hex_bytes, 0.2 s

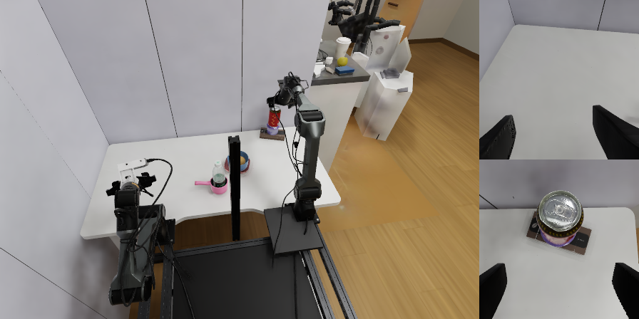R 210 705 1099, -7 87 49, 99 0 13, 94. L -396 704 600, -32 53 78, 92 -2 39, 73. Camera 963, 0 70 71, 100 0 0

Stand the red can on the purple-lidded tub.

8008008008008008001AB8008008008008008004FF
